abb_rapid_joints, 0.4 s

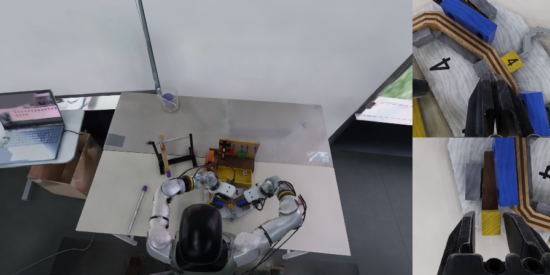R joints -76 -73 109 25 29 -37 57, 237 -217 33, -14 33 -93, 92 40 0, 25. L joints -85 16 -98 30 -52 5 -46, 238 -106 39, -27 -59 -76, -91 42 -1, 0. Camera -90 -17 1136, 51 2 -86, 4 -100 0
T_ROB_R: MoveAbsJ [-75.6,-73.1,108.8,24.9,29.1,-37.2,56.6], vmax, fine, tool0;
T_ROB_R: g_MoveTo 24.8;
T_ROB_L: MoveAbsJ [-85.2,15.7,-98.2,30.0,-51.7,5.3,-45.9], vmax, fine, tool0;
T_ROB_L: g_MoveTo 0.0;

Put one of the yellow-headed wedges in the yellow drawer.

T_ROB_R: MoveAbsJ [-75.6,-72.7,108.8,25.6,28.8,-37.8,56.7], vmax, fine, tool0;
T_ROB_R: g_MoveTo 0.0;
T_ROB_L: MoveAbsJ [-84.0,15.2,-100.2,30.3,-51.1,7.2,-45.3], vmax, fine, tool0;
